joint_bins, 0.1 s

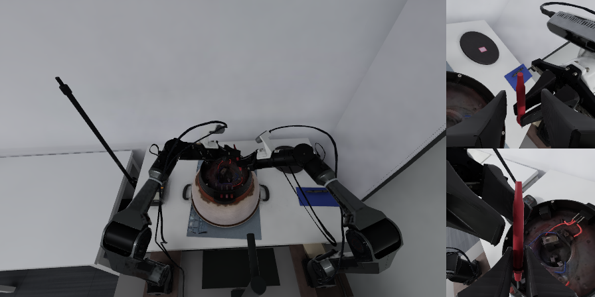R joints 20 84 -74 61 55 -45, 301 -20 315, 27 84 -47, 74 -49 -46, 9. L joints -20 89 -86 -62 59 27, 321 6 347, 25 -88 -41, -61 -47 64, 35. Camera -122 44 891, 65 0 -76, -3 -100 -2

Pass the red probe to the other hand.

128 128 128 128 128 128 0 126 129 128 128 126 128 98
